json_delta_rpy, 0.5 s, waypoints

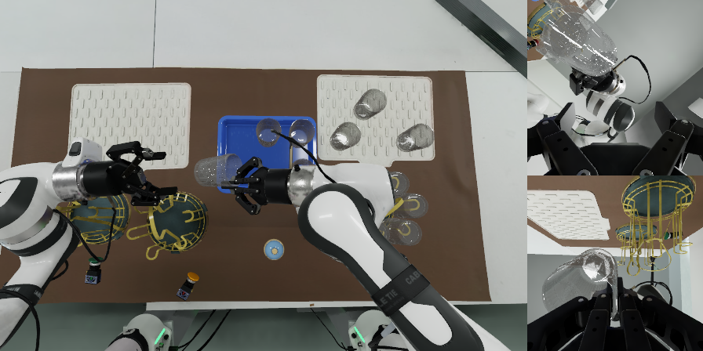R 495 73 259, 6 88 -47, -100 5 -4, 8. L 515 183 325, 6 -100 3, 73 7 68, 88. Camera 449 -1 856, 12 -2 -99, -1 -100 2

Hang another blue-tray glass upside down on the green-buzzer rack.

{"right": {"position": {"x": 37.2, "y": 52.9, "z": 52.1}, "rotation": {"roll": 25.7, "pitch": -1.3, "yaw": 0.3}, "grip": 0.01}, "left": {"position": {"x": -1.4, "y": -5.3, "z": 17.4}, "rotation": {"roll": 1.9, "pitch": -11.9, "yaw": -1.9}}}
